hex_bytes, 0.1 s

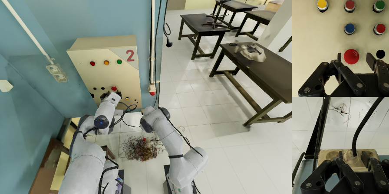R -23 1234 818, -5 83 56, -100 0 -8, 47. L -255 595 589, -8 34 93, -100 0 -9, 59. Camera 1890, -2 75 67, 100 3 0

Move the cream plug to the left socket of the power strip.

7FD80181C80080080078680080080080080080058A
